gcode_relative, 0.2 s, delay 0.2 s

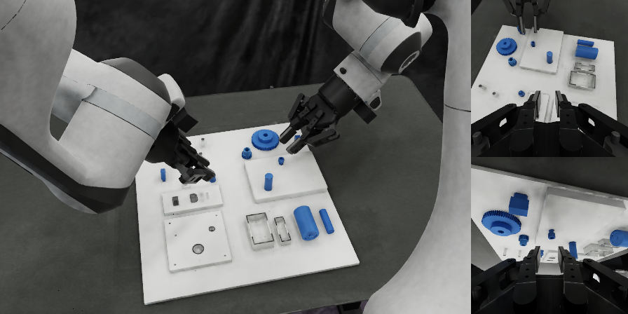R 511 -230 75, -17 73 -66, -97 -22 0, 26. L 418 -35 136, 12 -57 -81, -98 -20 0, 22. Camera -107 9 720, 67 -13 -73, -19 -98 0

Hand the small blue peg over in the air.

T1 G91 G1 X-0.1 Y-0.3 Z-0.4 A0.0 B0.0 C0.0 S25.6
T2 G91 G1 X2.5 Y-6.4 Z-4.8 A-0.8 B0.0 C-0.1 S22.1
